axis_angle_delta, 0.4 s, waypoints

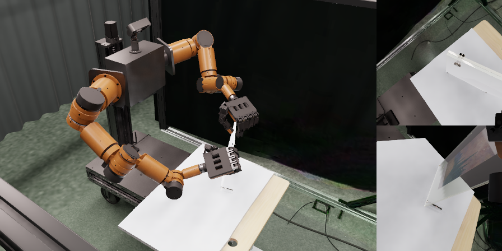R 644 -125 240, -6 77 -64, -99 -11 -3, 0, tips -99 -87 134, -88 -99 133, -43 -75 96, -37 -90 43, -19 -109 34. L 600 -12 301, -14 -5 -99, 99 7 -14, 0, tips -106 86 137, -87 98 133, -48 82 98, -37 91 43, -18 109 35. Camera 1210 -1358 1351, -46 68 -56, 83 56 0

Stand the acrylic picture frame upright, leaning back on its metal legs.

right position: 0.4 0.1 -0.1; rotation: -0.58 0.13 0.81 1.2; thumb: 0.0 0.0 0.1; middle: 0.0 0.0 0.0; ring: 0.0 0.0 0.0; little: 0.0 0.0 0.0
left position: 0.2 0.0 -0.2; rotation: -0.35 0.65 0.67 1.3; thumb: 0.1 0.0 0.0; index: 0.1 0.0 0.1; ring: 0.0 0.0 0.0; little: 0.0 0.0 0.0
